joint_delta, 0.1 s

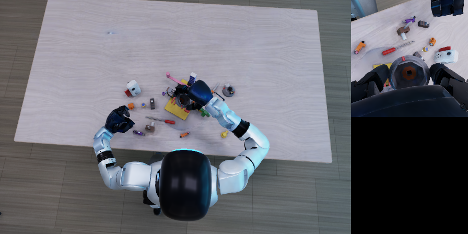R joints -52 -49 44 -19 -6 9 1, 279 11 204, -16 60 -79, 54 72 43, 60, tips -21 54 129, -21 125 127, -51 51 53. L joints -2 34 25 16 -54 27 -64, 202 221 201, -13 -72 68, 97 -24 -7, 22, tips 2 68 126, 3 96 131, 43 43 56. Camera 31 27 996, 23 1 -97, 3 -100 0

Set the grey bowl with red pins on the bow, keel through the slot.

R417576564593454570547457t500500500i500500500m500500500 L495521512550504489467506t500500500i500500500
